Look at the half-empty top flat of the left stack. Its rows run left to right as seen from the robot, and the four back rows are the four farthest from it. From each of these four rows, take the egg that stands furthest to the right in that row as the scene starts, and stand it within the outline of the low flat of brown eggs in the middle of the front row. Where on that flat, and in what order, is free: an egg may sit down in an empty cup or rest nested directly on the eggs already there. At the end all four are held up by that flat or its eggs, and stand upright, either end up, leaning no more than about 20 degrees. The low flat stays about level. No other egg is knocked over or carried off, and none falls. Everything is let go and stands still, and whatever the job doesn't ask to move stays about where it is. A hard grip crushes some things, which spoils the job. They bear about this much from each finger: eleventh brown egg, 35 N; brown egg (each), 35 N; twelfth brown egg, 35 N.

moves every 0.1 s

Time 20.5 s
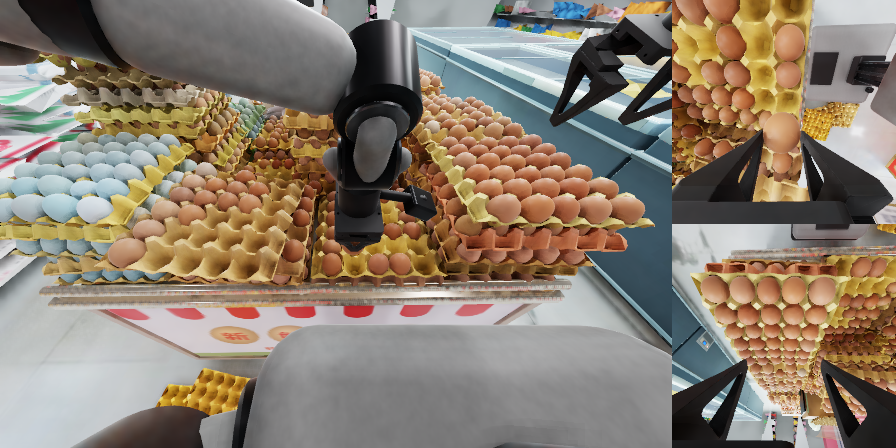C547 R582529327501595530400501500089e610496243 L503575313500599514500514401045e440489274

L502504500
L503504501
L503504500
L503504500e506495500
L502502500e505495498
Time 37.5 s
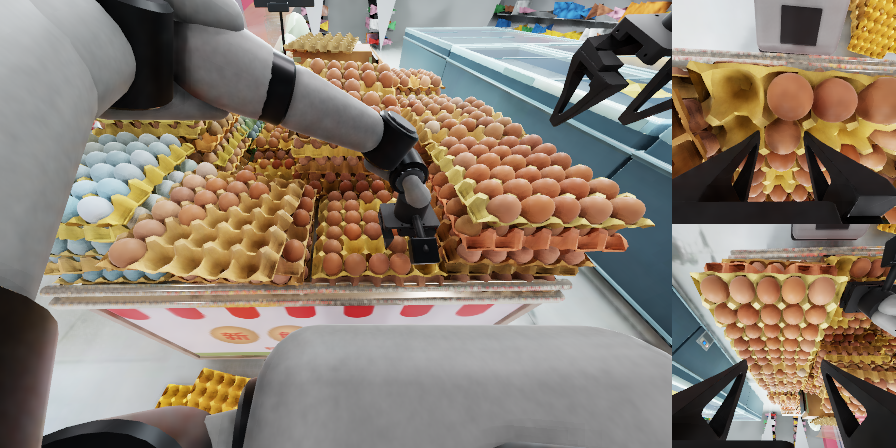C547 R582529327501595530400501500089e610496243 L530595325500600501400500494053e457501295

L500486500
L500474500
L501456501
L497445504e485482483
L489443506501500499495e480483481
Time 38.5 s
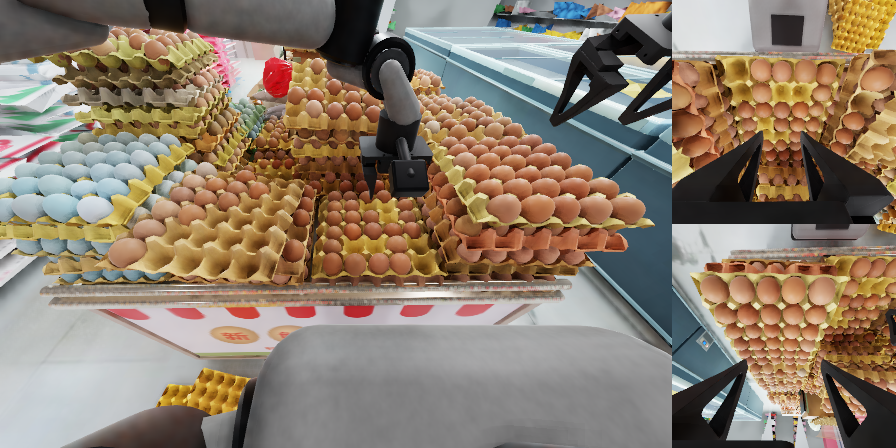C547 R582529327501595530400501500089e610496243 L516562328500600500400500498045e445491281

L462490512
L462493513
L460496513501499500500
L460496513
L460497513501500500500
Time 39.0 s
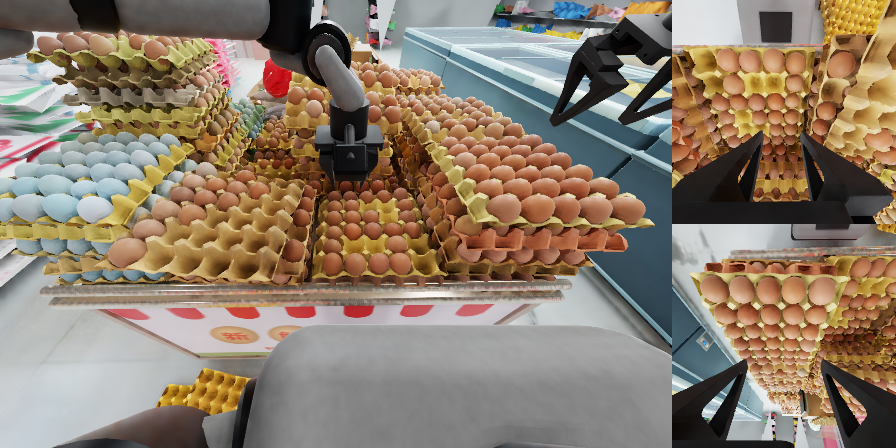C547 R582529327501595530400501500089e610496243 L499560333500600500400500500045e437493277

L460497513
L460496513
L460496513
L460497512501500500500
L460497511
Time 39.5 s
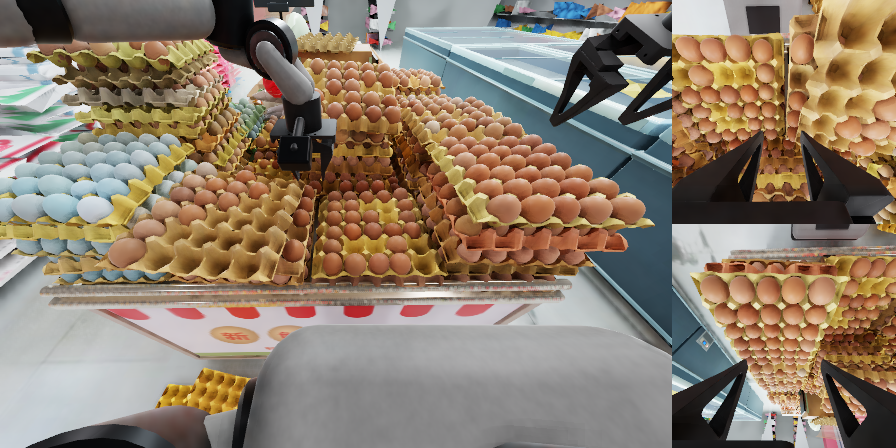C547 R582529327501595530400501500089e610496243 L481559339501600500400501502045e432496274

L460497511
L459497512500499501500
L459498511
L460500510501500500500
L463501509
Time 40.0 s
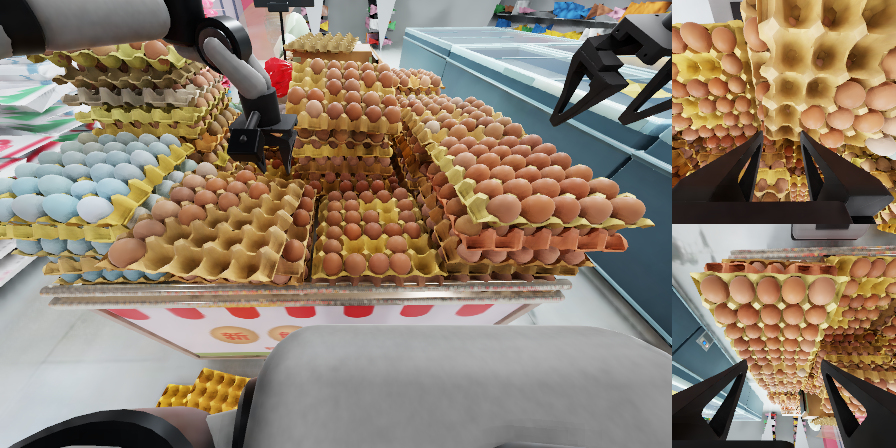C547 R582529327501595530400501500089e610496243 L463559344499600501400499504045e429499275

L468502508
L475501506
L484499503
L488503502
L490506502
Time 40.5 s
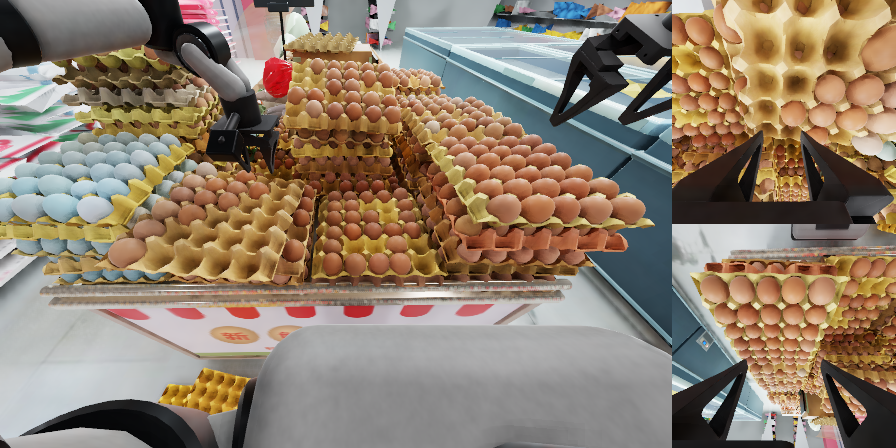C547 R582529327501595530400501500089e610496243 L455561347499600501400499503045e427501276

L489508500
L490507500
L492504500
L493503500
L493502500
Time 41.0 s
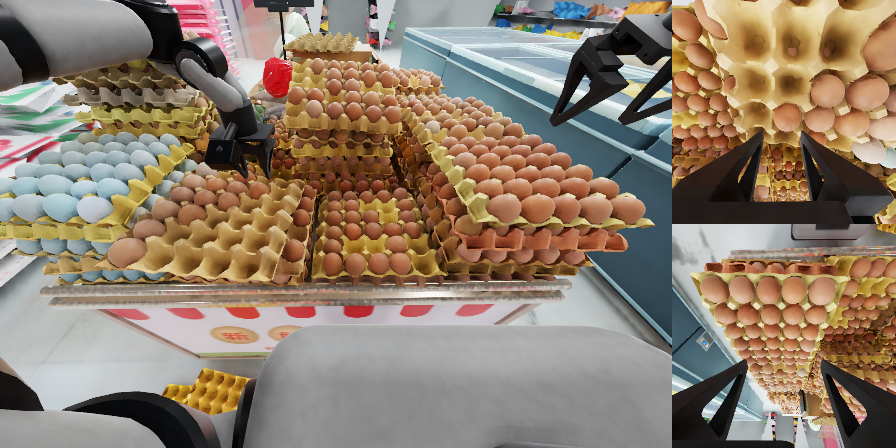C547 R582529327501595530400501500089e610496243 L453565347500600501400500503045e426503277

L493502500
L493502499
L494501499
L495499499
L496498499
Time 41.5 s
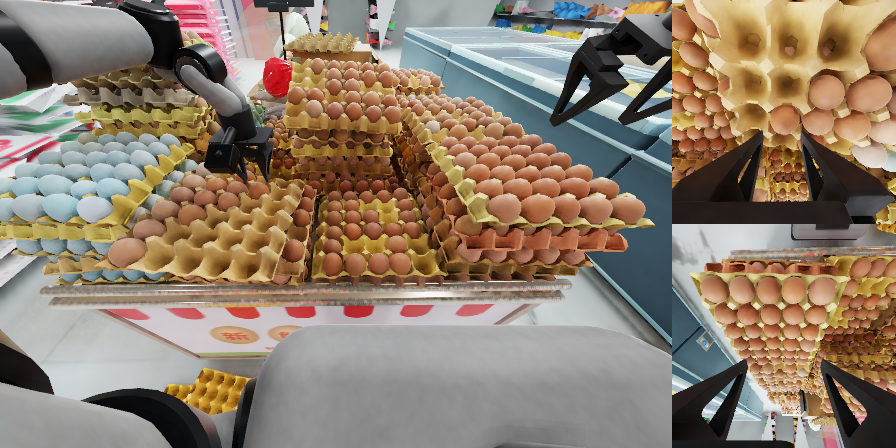C547 R582529327501595530400501500089e610496243 L452566347500600501400500503045e425504277

L496497499
L496497500
L497498500
L498499500
L498499500
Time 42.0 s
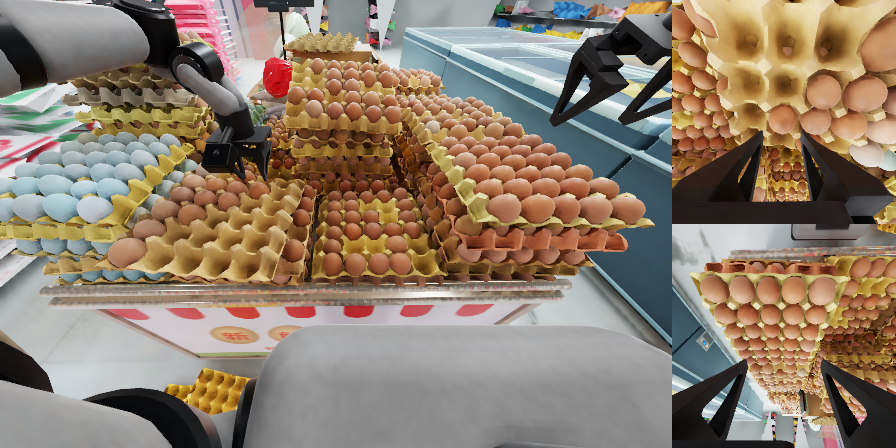C547 R582529327501595530400501500089e610496243 L451566347500600501400500502045e425504276

hold
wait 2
L501503500
L501507499
L500511498
L499512500
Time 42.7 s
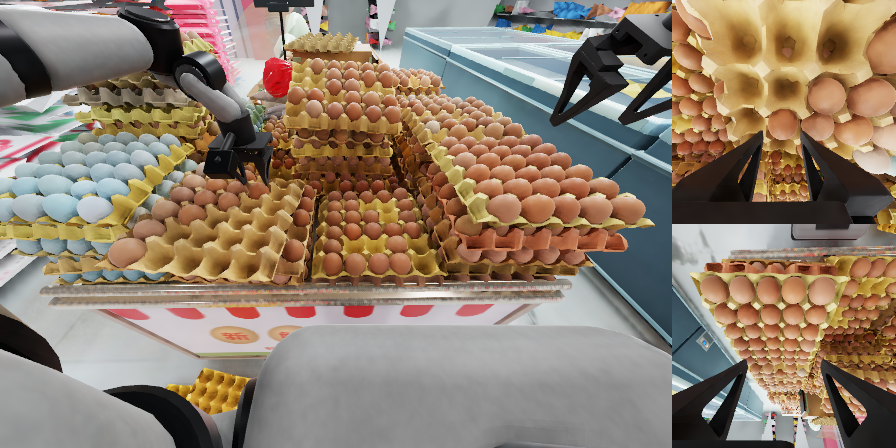C547 R582529327501595530400501500089e610496243 L451569347500600501400500503045e424506276

L499511501
L500510500
L500507500
L500504501
L500501501500500500495
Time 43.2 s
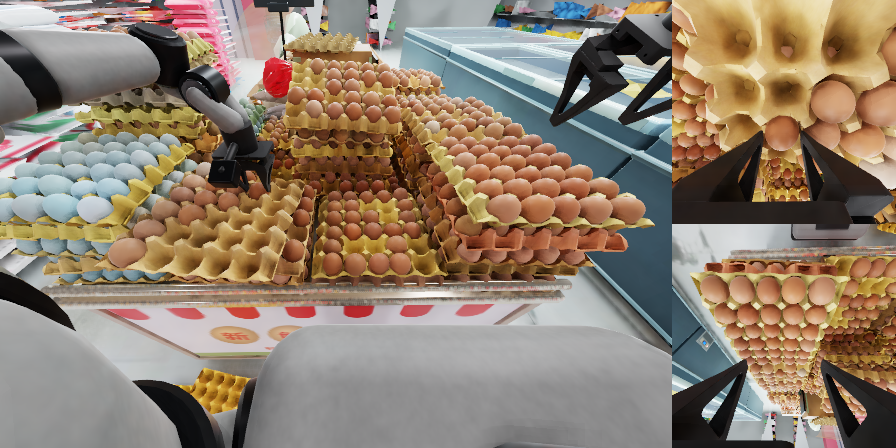C547 R582529327501595530400501500089e610496243 L451573347500600501400500503044e423508276

L500500501500500500495
L501499501500500500492
L501499500500500500492
L501499500500500500495
L501499501500500500495
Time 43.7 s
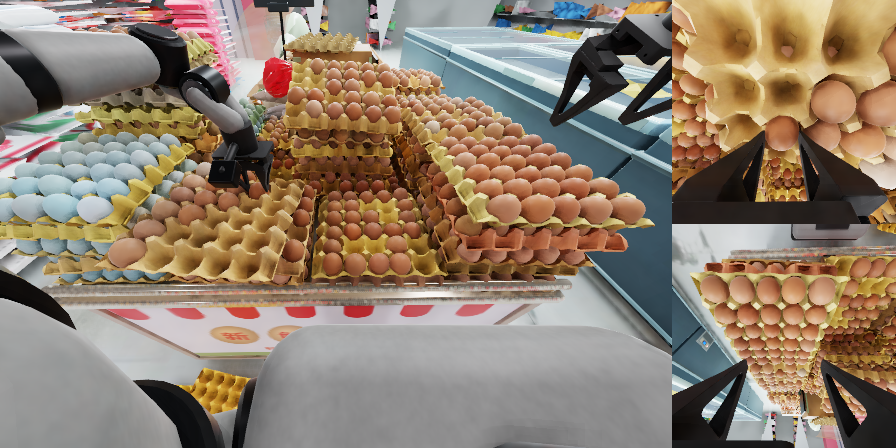C547 R582529327501595530400501500089e610496243 L451573347500600501400500503040e423507276

L501490500500500500506
L502481500
L503464500
L507452501
L520458497
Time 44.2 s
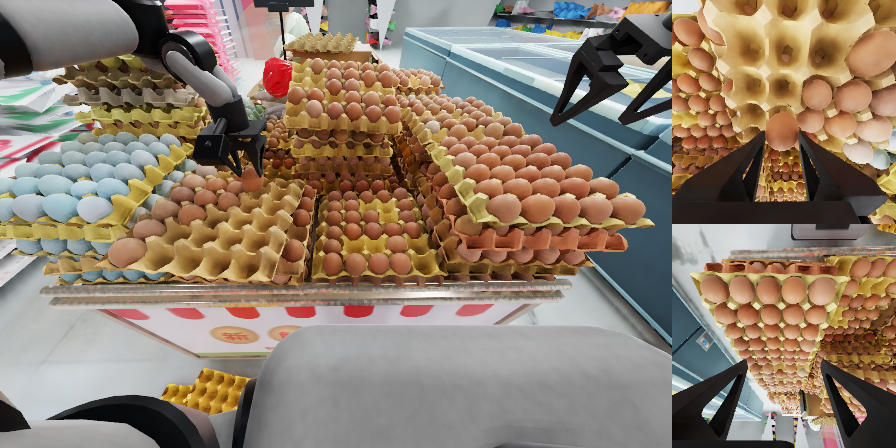C547 R582529327501595530400501500089e610496243 L451560346501600500400501501040e426501275

L531470492501501500500
L532483490500501499500
L532491490501500499500
L534497487500499499500
L534500485500499498500
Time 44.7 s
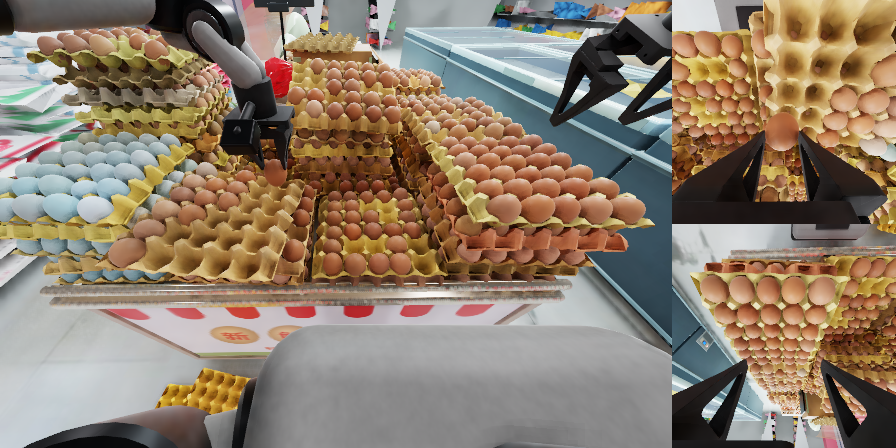C547 R582529327501595530400501500089e610496243 L467555340502600500400502501040e430495271

L532499486500498497500
L532499486
L531500486500498498500
L533500486
L535501485500499498500
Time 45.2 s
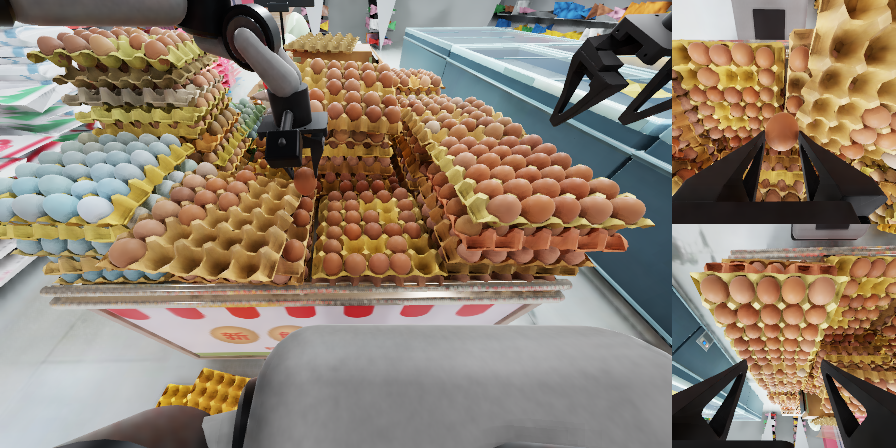C547 R582529327501595530400501500089e610496243 L482556334505600501400505498040e431493269

L535502485500499498500
L537507484499500497500
L536511485
L533513485499500498500
L528519487500499499500
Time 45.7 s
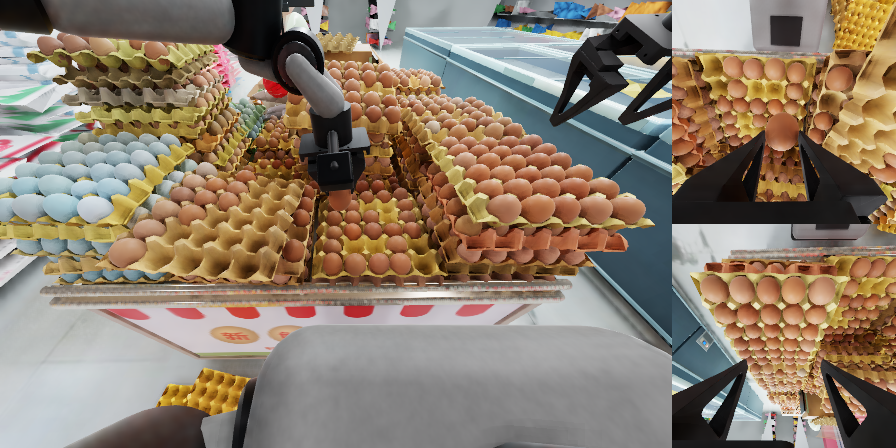C547 R582529327501595530400501500089e610496243 L498561328510600501401510495040e433491270

L522525490501499499500
L518526492
L514517494
L508516496
L504517497
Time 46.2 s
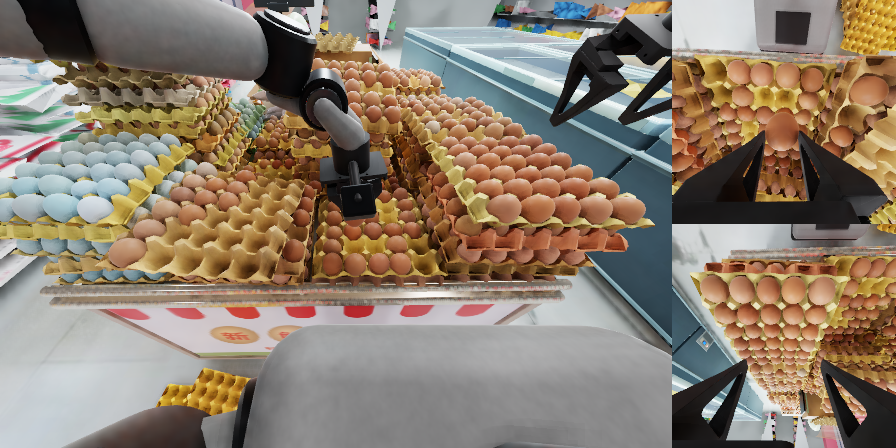C547 R582529327501595530400501500089e610496243 L504570326511599503401511494040e435492273

L503517497e498508509
L503514497e498507508
L503510498
L502507500
L503507498
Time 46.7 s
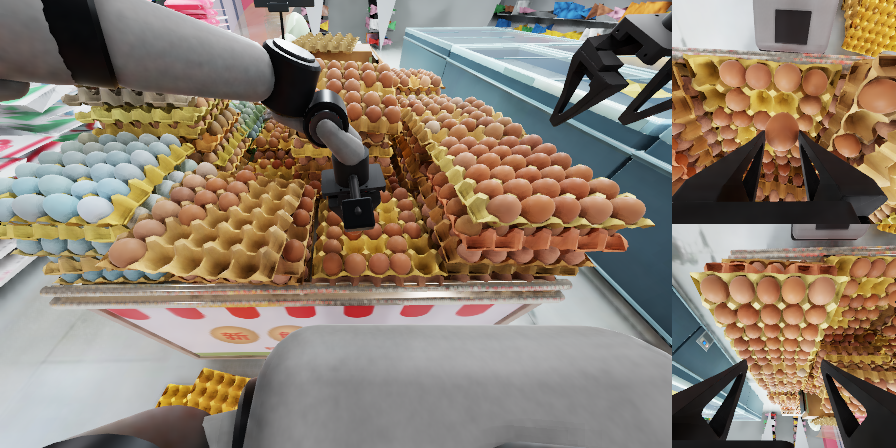C547 R582529327501595530400501500089e610496243 L505575326511599503401511494040e434495275

L503508497
L503508497
L503508497
L503507497
L502504497
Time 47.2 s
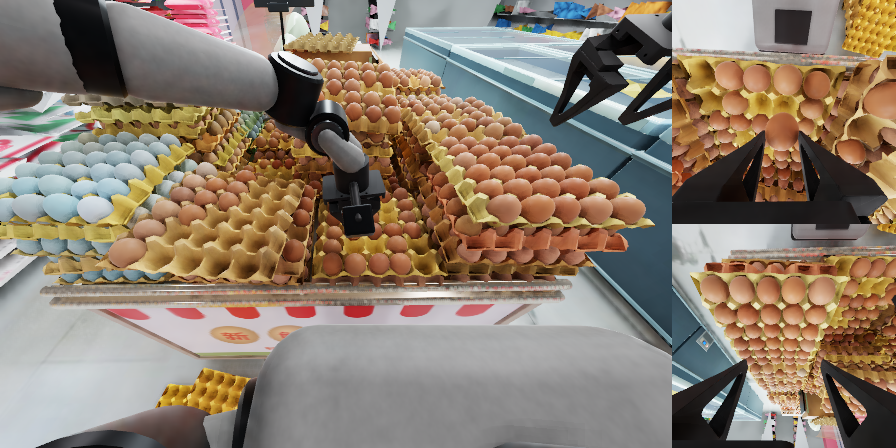C547 R582529327501595530400501500089e610496243 L505578325510599502401511494040e434496276

L502502498
L502502498
L502502498
L502502498
L502501498
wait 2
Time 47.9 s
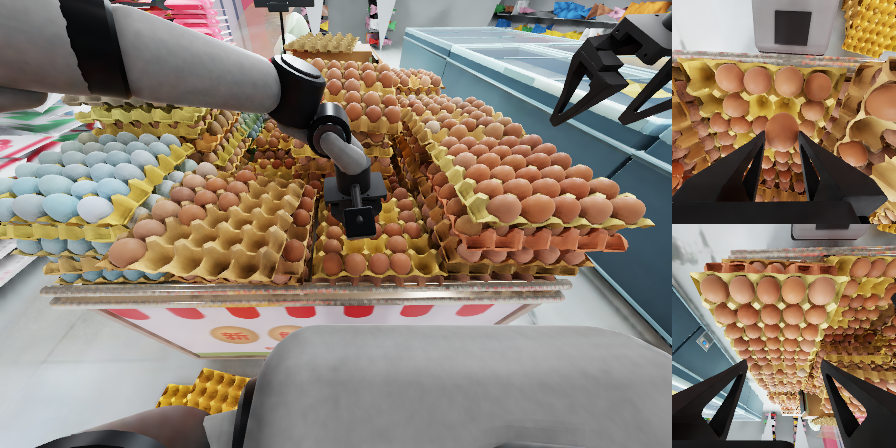C547 R582529327501595530400501500089e610496243 L506578325510599502401510495040e435496277

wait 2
L500507500
L501515500
L501524499
L502528499
L501527499
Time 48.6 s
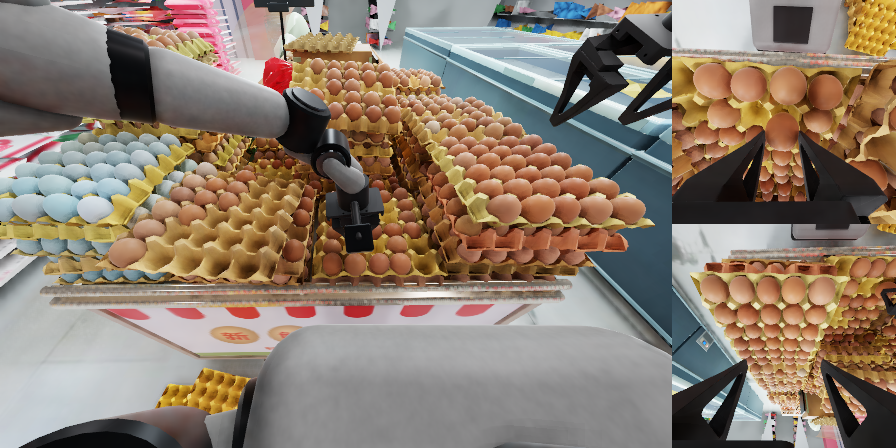C547 R582529327501595530400501500089e610496243 L506589325510599502401510495040e435499280

L500524499
L500515500
L500510500
L501505501
L500504500
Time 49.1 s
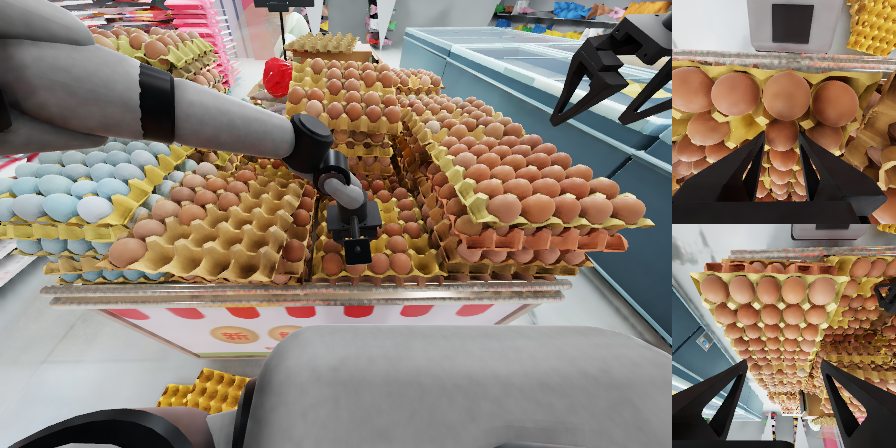C547 R581529327501595530400501500089e610496243 L506595325510599502401510495040e435502283

L501503500
L501502500
L501502500499500499515
L501502500499500499515
L500501499499500499510
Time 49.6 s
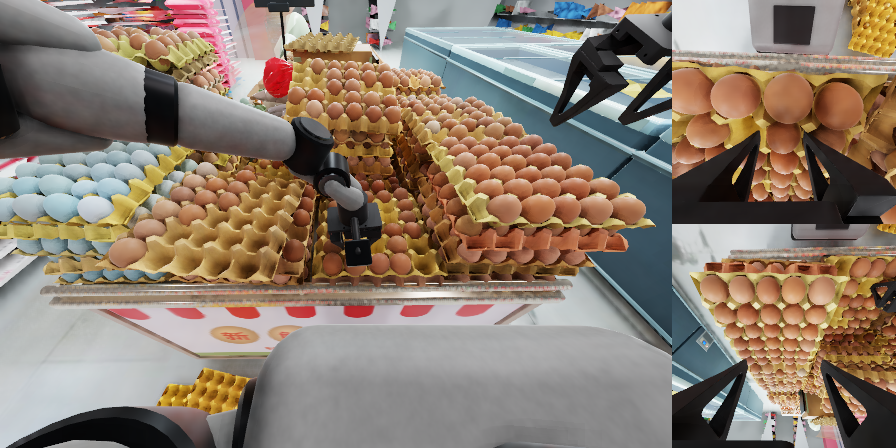C547 R582529327501595530400501500089e610496243 L507596324511599501401511495053e435502283

hold
L498499501
L498499501
L498486501
L499473500
L499453502
L498441504
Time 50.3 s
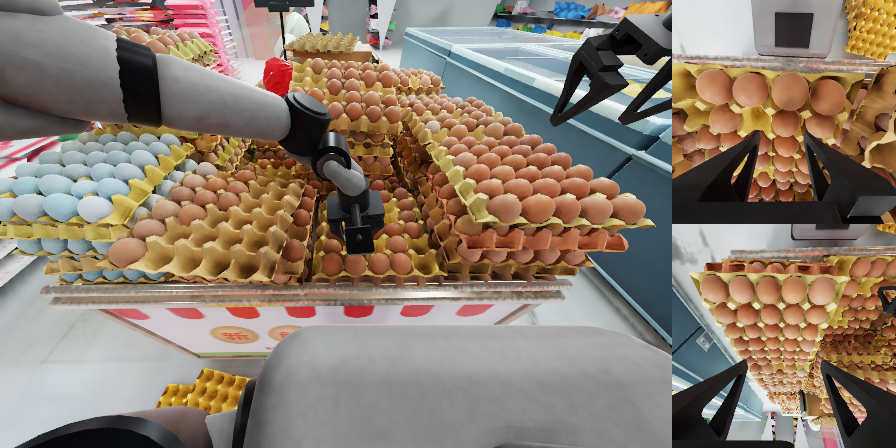C547 R582529327501595530400501500089e610496243 L507585324511599500401511496053e435499280

L491439507501500501500
L483442510501500502500
L469452518502499502500e489494483
L461460522501500502500e487499487
L460477521
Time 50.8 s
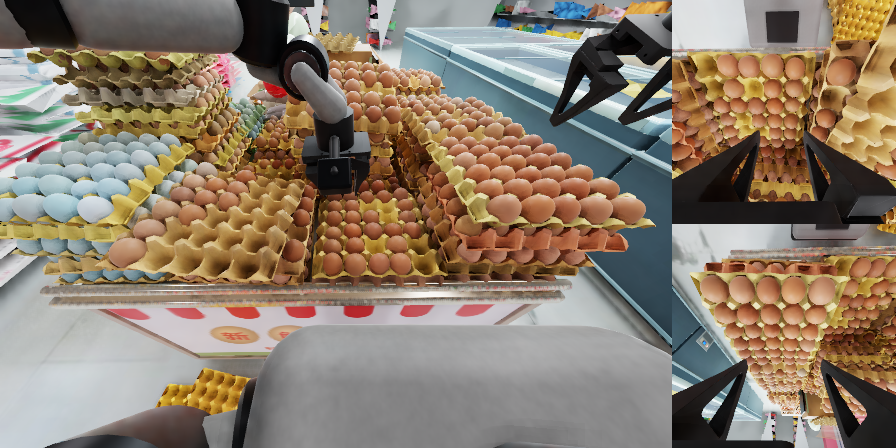C547 R582529327501595530400501500089e610496243 L495562331507600501400507499053e432494272

L463491518499498501500
L466494516500500501500
L479494511
L476496513
L470497514500500501500
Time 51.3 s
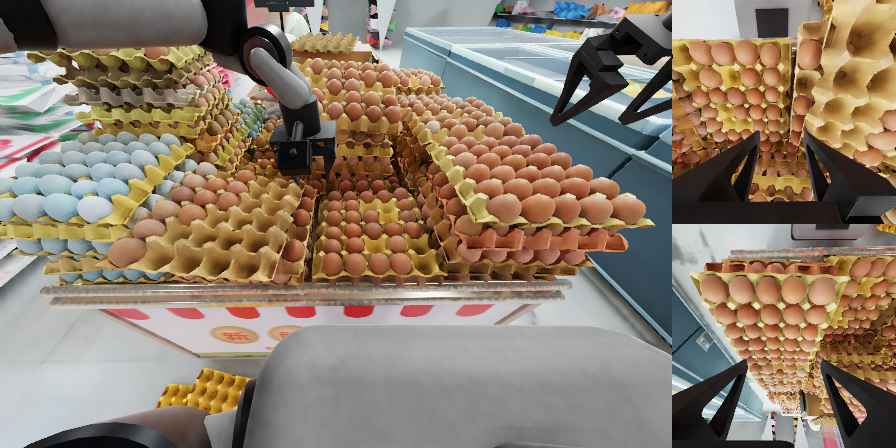C547 R582529327501595530400501500089e610496243 L482560337506600500400506500053e430496273

L462497520500499502500
L475498512
L477498511
L473497513501501501500
L464497519501500502500
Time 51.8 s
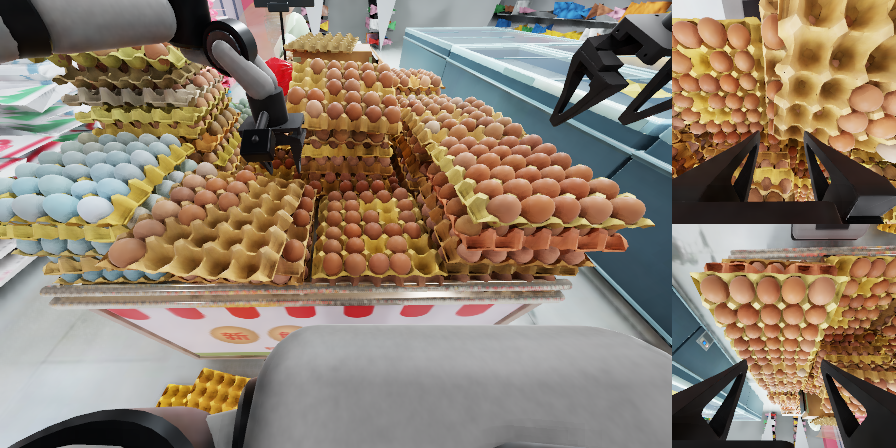C547 R582529327501595530400501500089e610496243 L467559345504600501400504500053e429499275

L478499510
L480499512500501501500
L477498514
L468498519500500502500
L482500511
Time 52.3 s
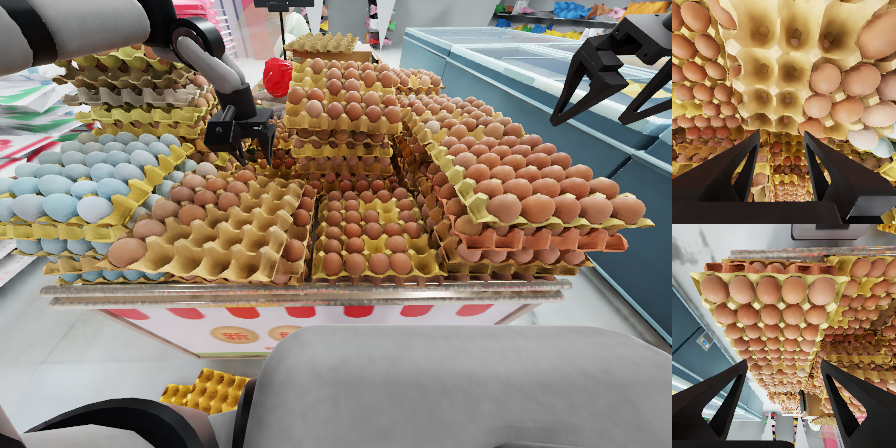C547 R582529327501595530400501500089e610496243 L452560351500600500400500499053e430502280

L487500511
L484499513500503499500
L477500515
L485501511
R499495499 L492500505e493489507
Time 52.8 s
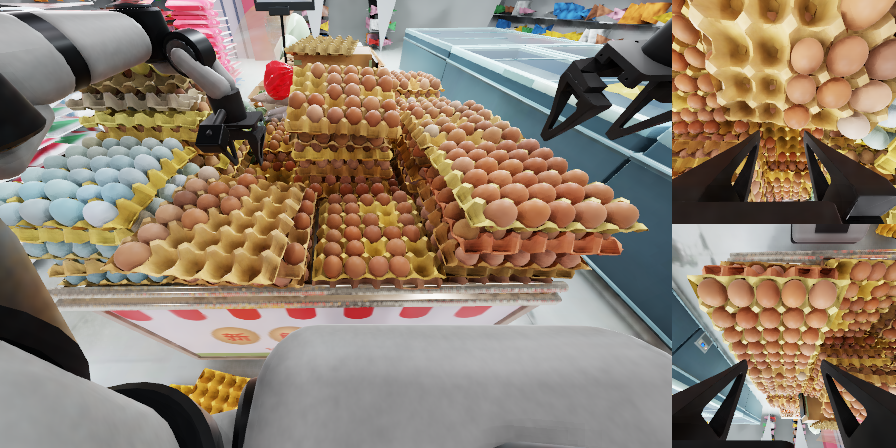C547 R585530321502596529400501501089e611493235 L449561354501600501400501504053e433506283

R499491500 L488504501e496489503
R499496499 L490502502
R499504499 L494502504
R500507500 L493507501
R498502499e500502501 L493504499
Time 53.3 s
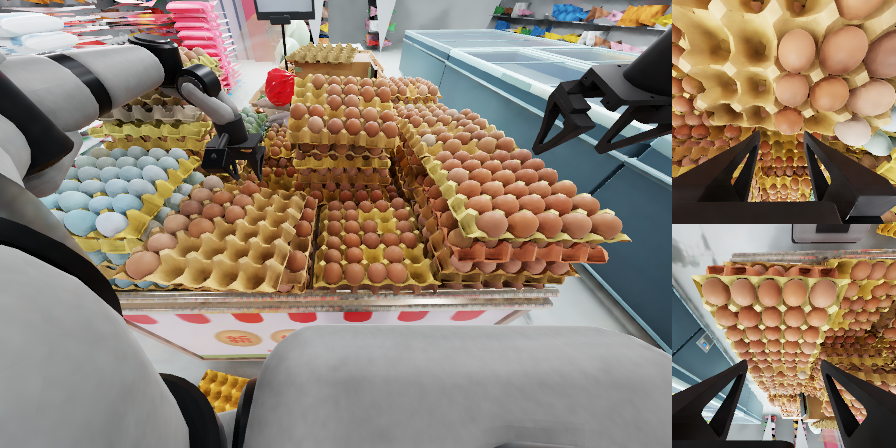C545 R587541325500596529400500500089e615499239 L447577356500600499400500502053e434517286

Re500507501 L493500501e505494497
R499498503502498498500 L494500501e508492498
R497495502502498499500 L495499502501500501500
L501497504
R501505500 L502499503e509498501
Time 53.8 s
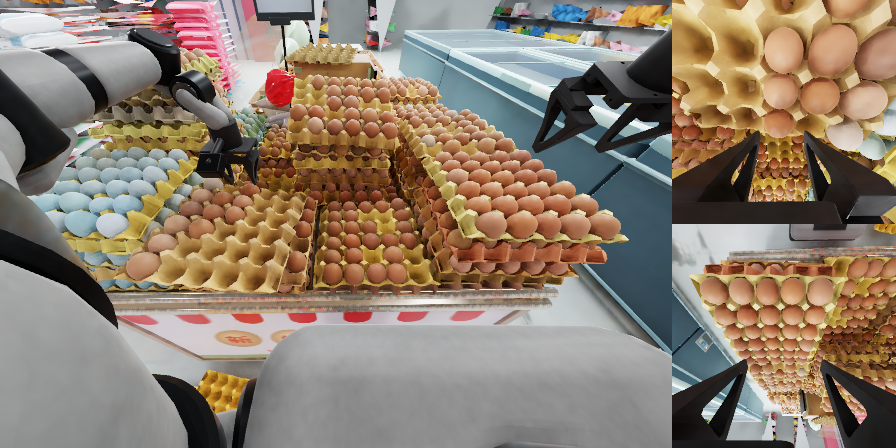C547 R586539325501595530400500502089e613498238 L444577359500600499400500503053e433514289

R500502501 L503498503e510497501
L503497502e508499501
L503493504e506500500
L502495503e506501500
L502496503e505501500
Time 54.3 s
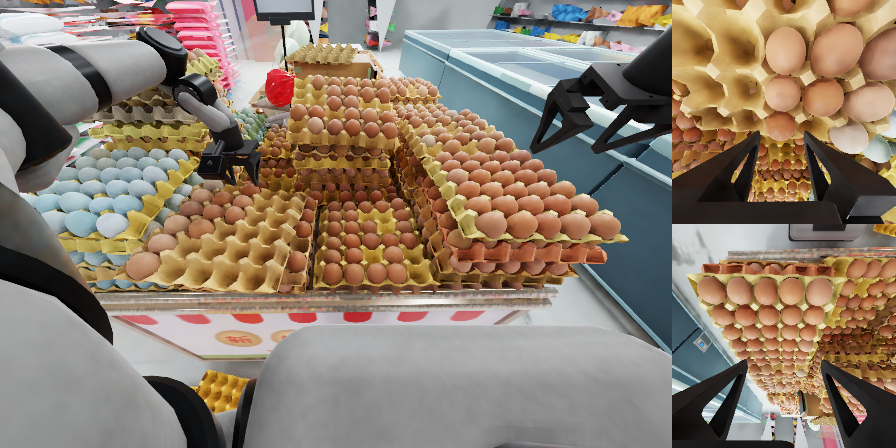C547 R586539325500595530400500501089e613498238 L444578359500600499400500504053e434513290

L502496502e505501500
L502497502e505502500
L501498501e505502500
L501498501e505502500
Le505502500
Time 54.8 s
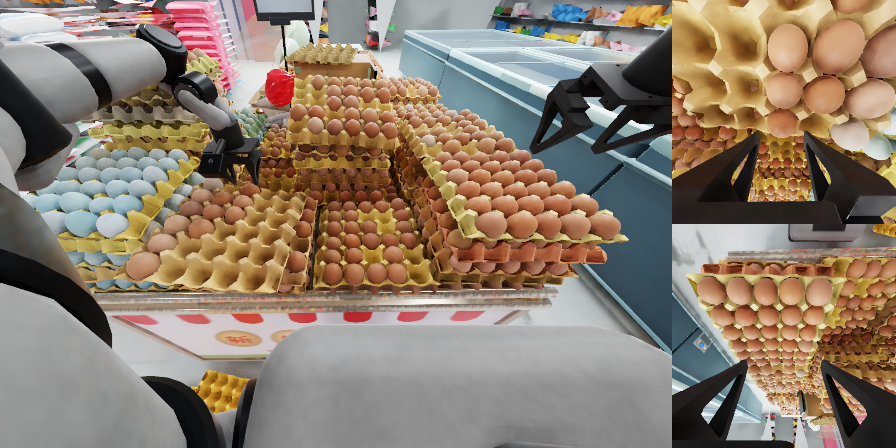C547 R586539325500595530400500501089e613498238 L445577360500600500400500504053e434513290

Le505502500
L500503500
L499507500
L499510500
L498513498
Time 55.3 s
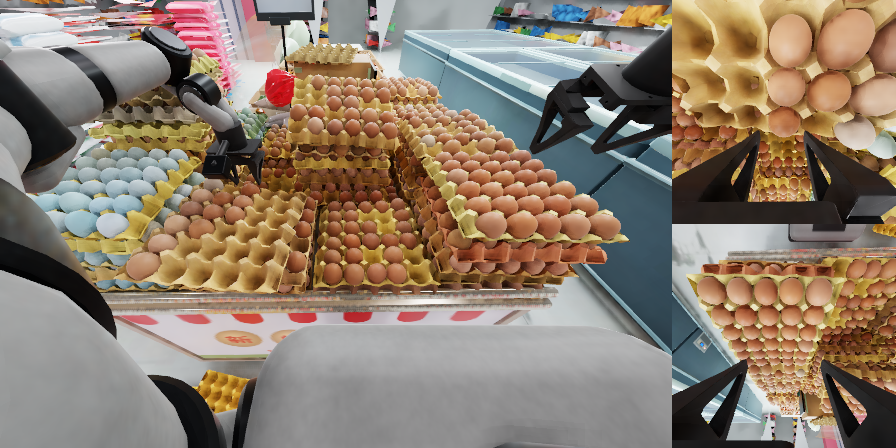C547 R586539325500595530400500501089e613498238 L446579361500600501400500505053e434514290

L496513497
L494510497
L493507498
L494504498
L494502498500499500495
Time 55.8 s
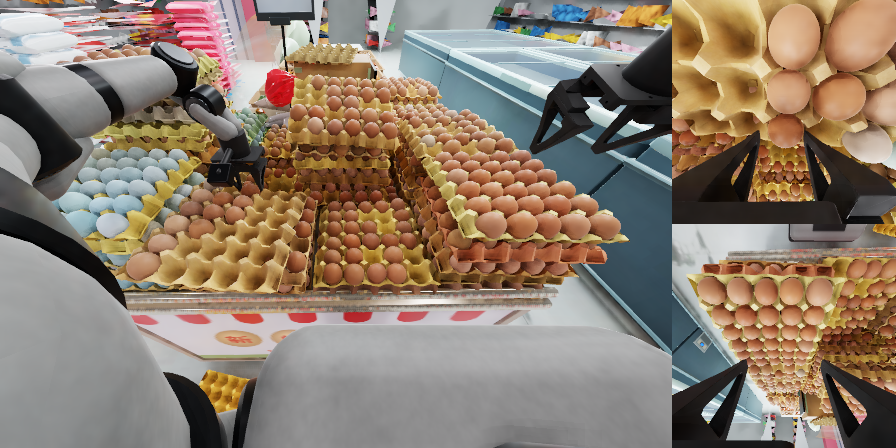C547 R586539325500595530400500501089e613498238 L446583361500600500400500505053e433516290

L495501498500499500495
L494501498500499500492e500495498
L495501498500499500492e501495498
L497500497499499500492
L499499498499499499492
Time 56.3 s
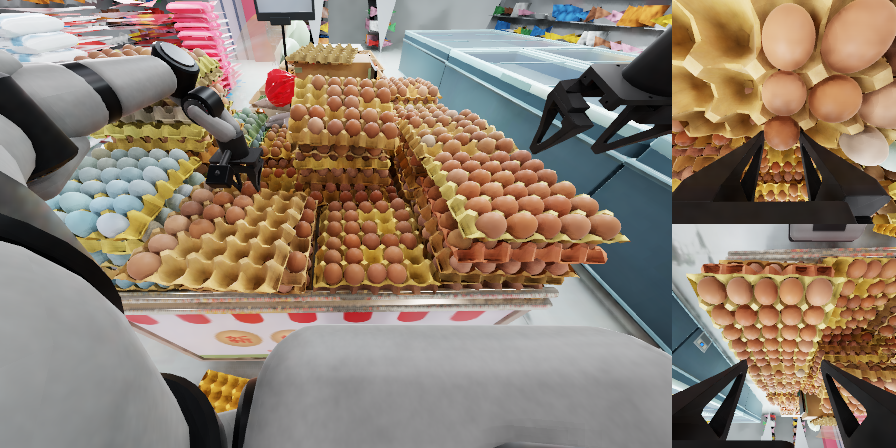C547 R586539325500595530400500501089e613498238 L445583361500600501400500504043e433515290

L500500498499500499495
L500500498500500500495
L500490499500500500506
L499480499
L502463499
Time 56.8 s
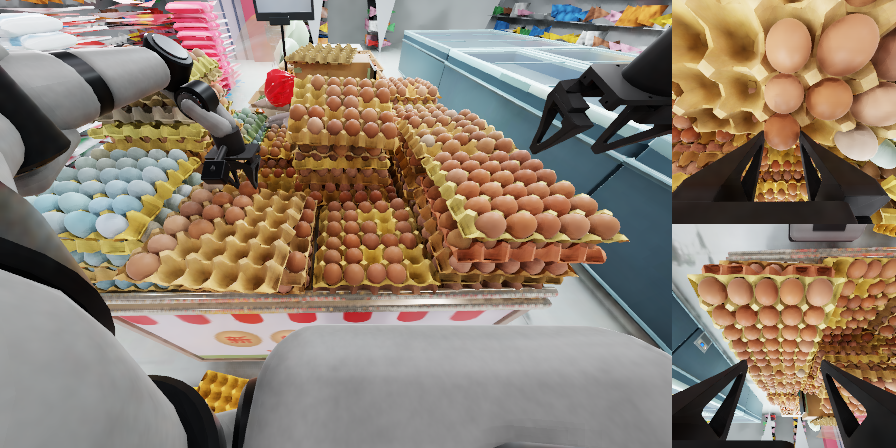C547 R586539325500595530400500501089e613498238 L444579359501600499400501503042e435512289

L506451502
L521456506
L535466508502502501500e538470502
L539478506e534477503
L540486507
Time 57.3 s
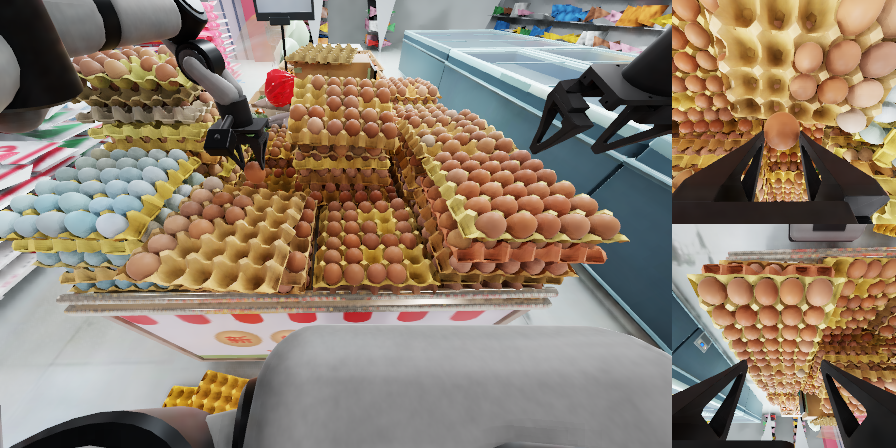C547 R586539325500595530400500501089e613498238 L454566359501600498400501503042e449500290

L540491507503500500500
L541496505
L541496505
L542496505502500501500
L542497505
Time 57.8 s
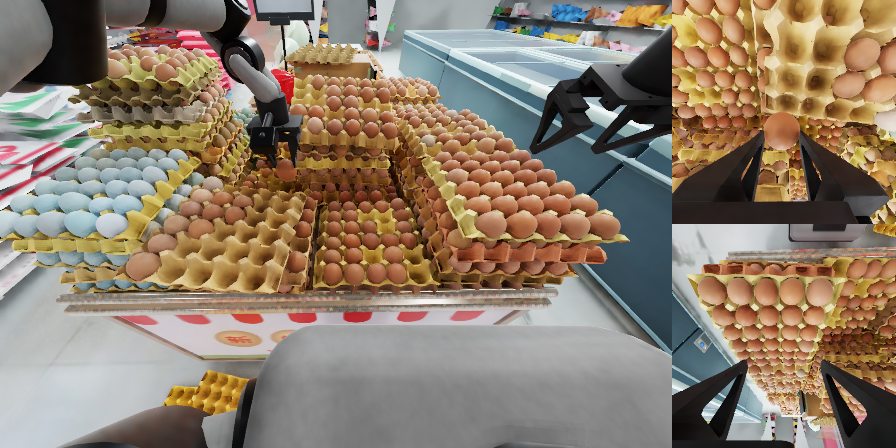C547 R586539325500595530400500501089e613498238 L473566360502600499400502501042e459496290

L541497504
L541497504501500502500
L540498503
L541499504
L540499503502500501500
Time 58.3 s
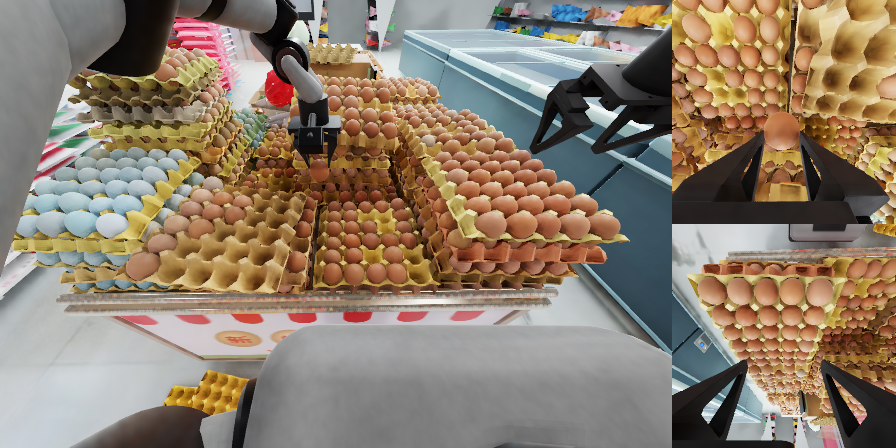C547 R586539325500595530400500501089e613498238 L492566360502600499400502500042e470495291

L539499503e514499502
L539498503e513500503
L542500501501500500500
L541502501
L541502500
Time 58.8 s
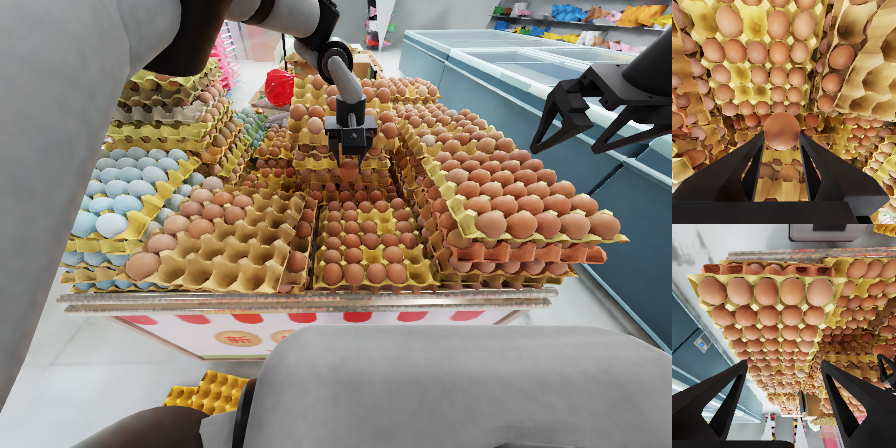C547 R586539325500595530400500501089e613498238 L510567361500600500400500499042e476495292

L528501500
L513499501
L502499503
L502499503
L503499502
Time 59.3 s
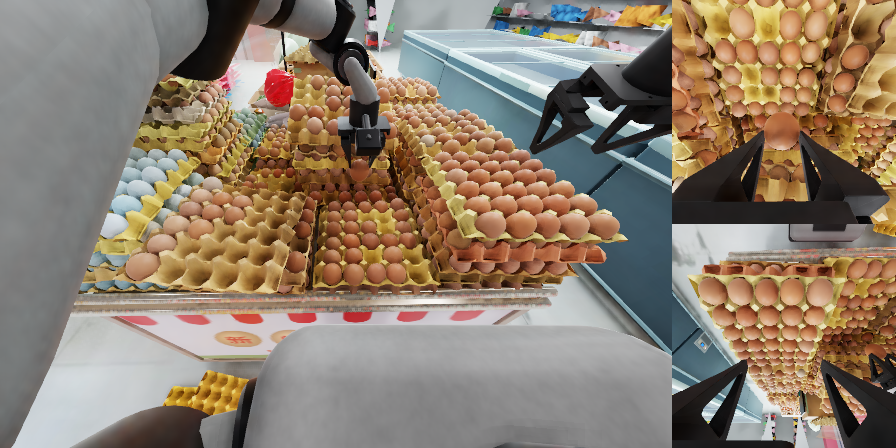C547 R586539325500595530400500501089e613498238 L514567361500600500400500499042e479495293

L503498501
L503498501
L502498500
L501498500
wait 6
L493510498
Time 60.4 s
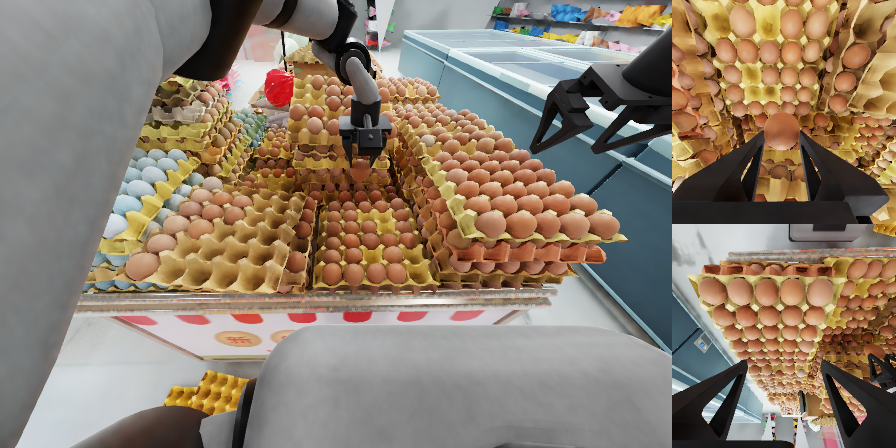C547 R586539325500595530400500501089e613498238 L515567361501600501400501500042e479496293

L485521496
L487531498499499501500
L491531505500497500500
L496523504
L509520501
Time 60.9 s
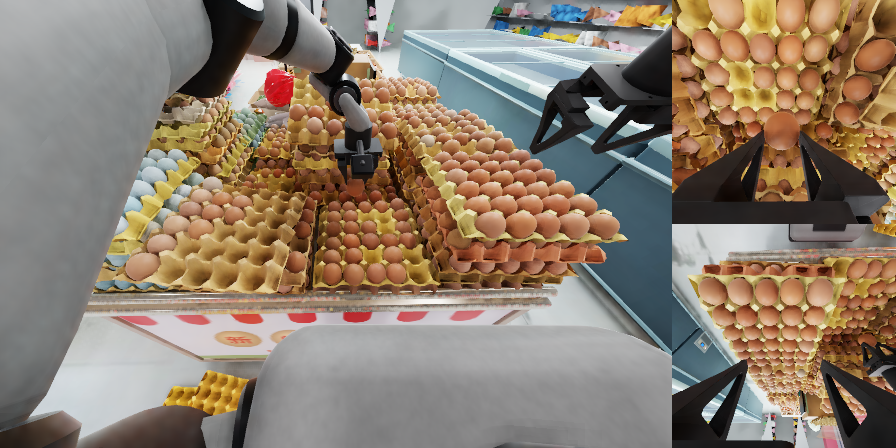C547 R586539325500595530400500501089e613498238 L513580361501600501400501497042e478499295

L524521501500499501500
L528521501
L528516500
L525509501
L523506500499499500500e507509506
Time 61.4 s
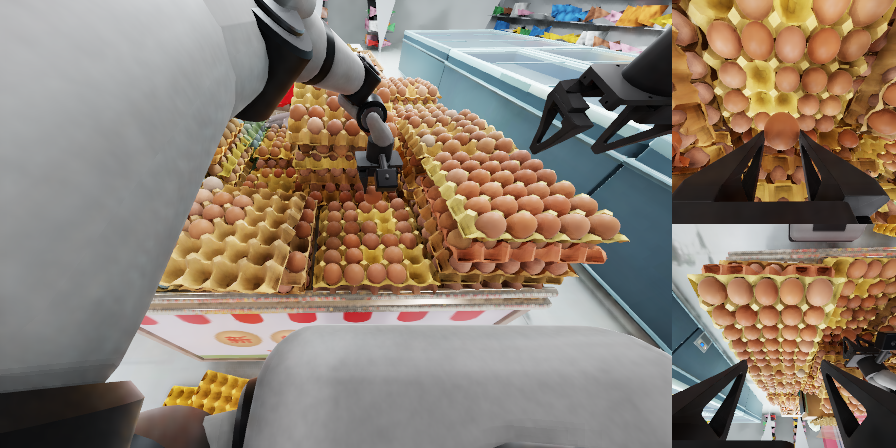C547 R586539325500595530400500501089e613498238 L526587362500600501400500497042e484504298

L518505500e505508506
L512506501
L505504501
L506503500
L506502501
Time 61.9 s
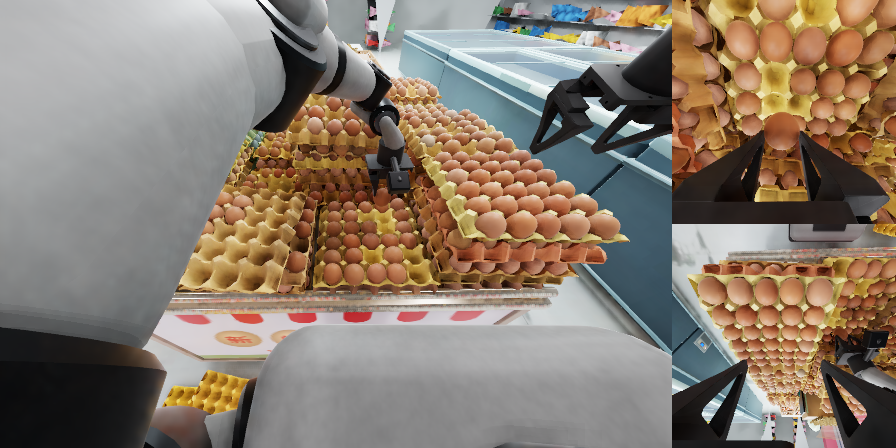C547 R586539325500595530400500501089e613498238 L532589362501600500400501496042e486507300

L506503500
L505503500
L505503500
L505502501
L505502500
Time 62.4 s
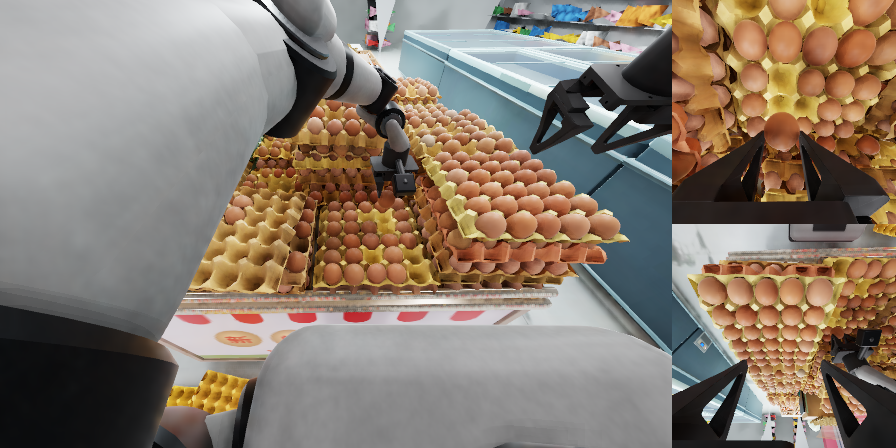C547 R586539325500595530400500501089e613498238 L535591362501600500400501496042e488508300

L503502501
hold
hold
L498500500
hold
hold
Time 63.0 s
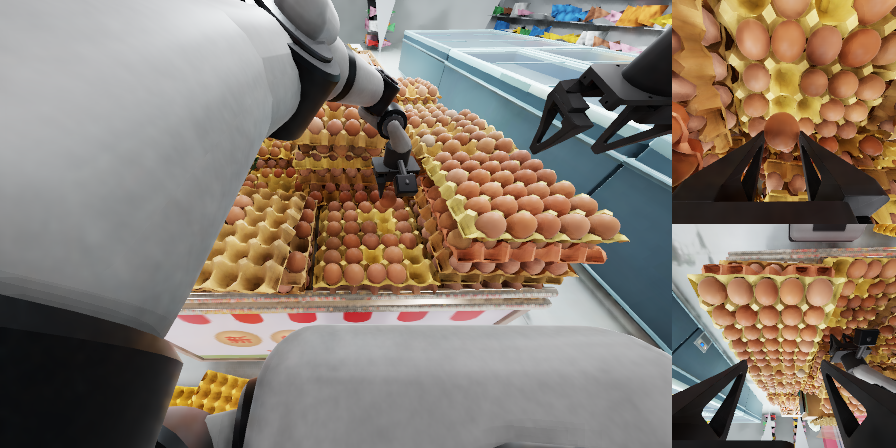C547 R586539325500595530400500501089e613498238 L536591362501600500400501496042e489509301

L498499501
hold
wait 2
L500507498
L500515497
L500525496
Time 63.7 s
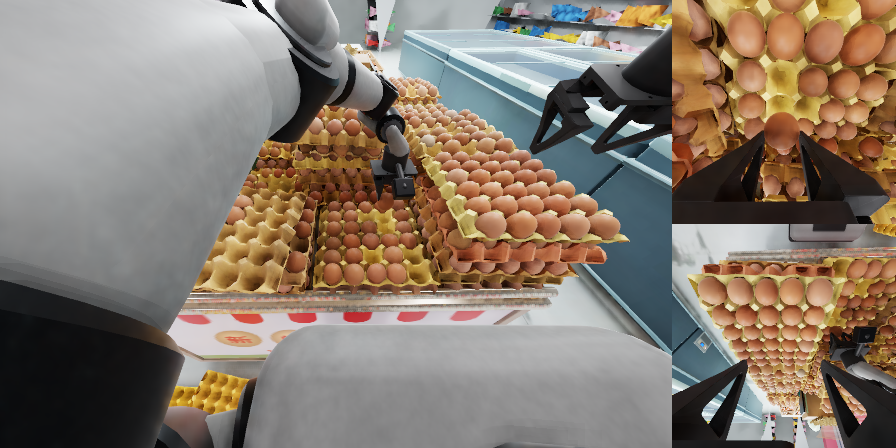C547 R586539325500595530400500501089e613498238 L535595363500600501400500495042e489510301

L502531496
L502529497
L503525498
L502516500
L501511500
